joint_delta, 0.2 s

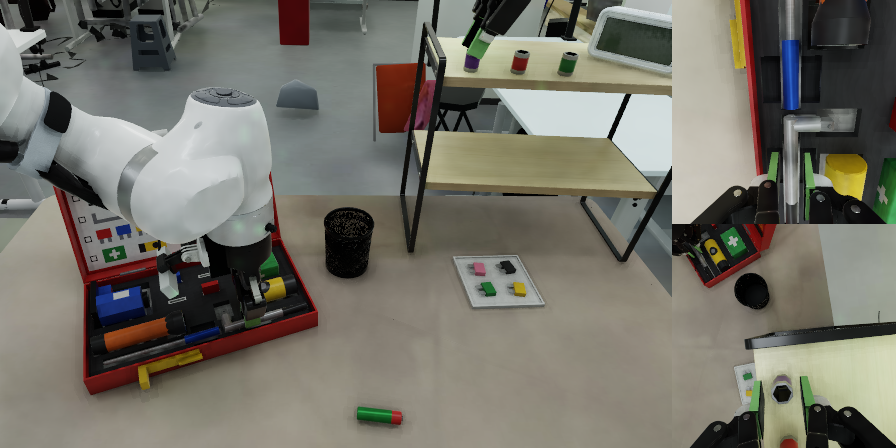R joints 6 12 7 -74 17 90 -71, 603 -198 376, 2 34 -94, 100 -7 0, 38. L joints -19 -1 -16 -139 2 139 -145, 396 126 40, 0 0 -100, 93 36 0, 19. Camera -83 26 582, 79 -4 -61, -2 -100 3

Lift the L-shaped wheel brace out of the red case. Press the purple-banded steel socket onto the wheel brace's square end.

R499494500484502510496499 L500509500495505516496501
